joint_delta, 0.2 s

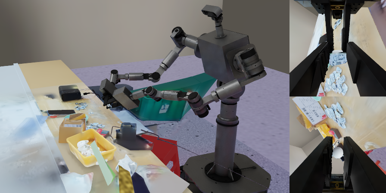R joints 156 -86 -38 -50 40 83 37, 617 -163 92, 38 82 -43, -65 -9 -75, 18. L joints 7 94 -24 -44 -17 21 9, 595 -138 108, 57 -70 -44, -67 -8 -74, 28. Camera 1035 1682 831, -32 -88 -34, -94 34 0

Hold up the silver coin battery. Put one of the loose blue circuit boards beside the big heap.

R501524499507502521487486 L514480491467509508497489
